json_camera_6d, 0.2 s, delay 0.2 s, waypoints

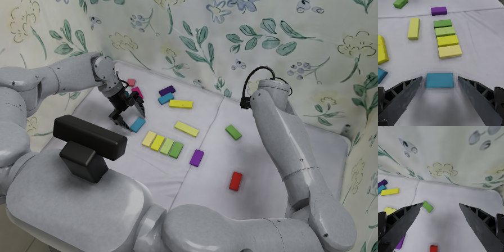R 234 -55 1041, 15 3 99, 96 21 -15, 78. L -199 -13 1217, 44 71 55, -55 70 -46, 77. Camera 1032, 0 -55 -84
{"right": {"position": [0.234, -0.055, 1.041], "rotation": [0.216, -0.976, -0.007, 0.965, 0.214, -0.151], "gripper": 0.078}, "left": {"position": [-0.199, -0.013, 1.217], "rotation": [0.713, 0.100, -0.694, -0.546, 0.700, -0.461], "gripper": 0.077}}

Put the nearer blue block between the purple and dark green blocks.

{"right": {"position": [0.234, -0.055, 1.041], "rotation": [0.216, -0.976, -0.007, 0.965, 0.214, -0.151], "gripper": 0.078}, "left": {"position": [-0.200, -0.010, 1.222], "rotation": [0.713, 0.098, -0.694, -0.544, 0.701, -0.461], "gripper": 0.048}}
